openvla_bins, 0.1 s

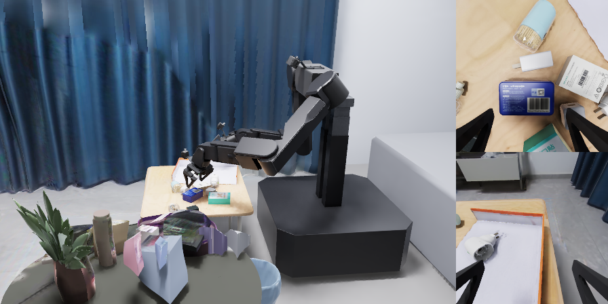R -84 -17 2140, -92 40 4, -9 -31 95, 99. L -143 129 1822, -29 80 52, 59 -27 76, 83. Camera 824, 0 -94 -34

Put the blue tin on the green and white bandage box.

128 128 128 128 128 128 252 127 130 128 128 128 128 211
